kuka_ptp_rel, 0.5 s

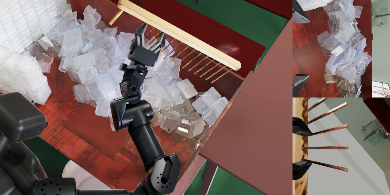R joints -69 -37 70 -106 96 33 35, 602 -60 584, 84 26 47, -51 68 52, 61. L joints 72 13 7 -150 10 5 -1, 248 233 152, 94 -14 -31, -15 -99 -1, 107. Camera -42 -631 1457, 41 38 -83, 69 -73 0

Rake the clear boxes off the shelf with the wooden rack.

R: PTP_REL {A1 -1.43, A2 -5.96, A3 4.81, A4 -18.40, A5 -3.97, A6 -13.34, A7 21.02}
R: GRIP(19.4)
